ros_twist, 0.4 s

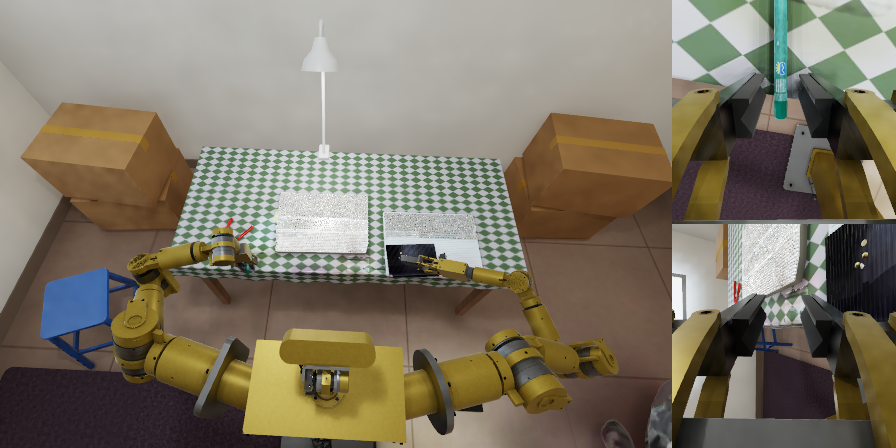R 429 -265 130, 36 81 -47, 1 -51 -86, 31. L 423 355 16, 14 2 -99, 18 -98 0, 28. Camera -122 -13 1330, 50 1 -86, 5 -100 1

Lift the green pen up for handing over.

right_twist: {linear: {x: 0.001, y: 0.000, z: 0.001}, angular: {x: 0.00, y: 0.00, z: 0.00}}
right_gripper: {position: 0.032}
left_twist: {linear: {x: 0.001, y: 0.002, z: 0.000}, angular: {x: -0.01, y: 0.00, z: -0.03}}
left_gripper: {position: 0.000}
